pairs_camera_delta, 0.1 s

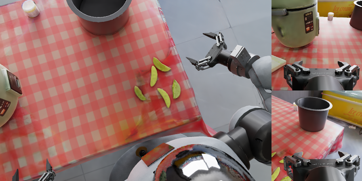R 208 -160 1134, -59 -39 71, 59 -81 5, 102. L -347 245 1071, -24 -60 76, 94 -32 5, 102. Camera 1256, 0 -22 -98

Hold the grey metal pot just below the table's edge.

R: position x=-19 y=-11 z=-4 rotation rx=+3.7 ry=+3.7 rz=-8.5 grip=-6
